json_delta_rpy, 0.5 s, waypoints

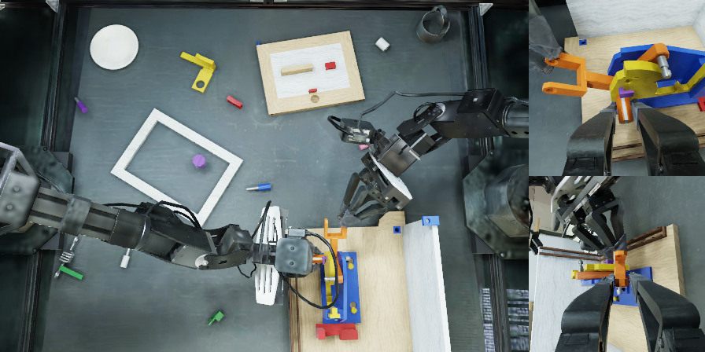R -40 -129 121, -63 66 -42, 57 3 -82, 13. L -105 -83 82, -6 -82 -56, -100 6 1, 13. Camera -122 3 857, 20 0 -98, 1 -100 0

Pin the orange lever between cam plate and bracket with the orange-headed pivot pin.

{"right": {"position": {"x": 0.3, "y": -0.9, "z": -0.4}, "rotation": {"roll": -0.1, "pitch": -0.1, "yaw": 0.2}, "grip": 0.11}, "left": {"position": {"x": -0.3, "y": -2.5, "z": -0.2}, "rotation": {"roll": 0.4, "pitch": 0.4, "yaw": 0.0}, "grip": 0.00}}
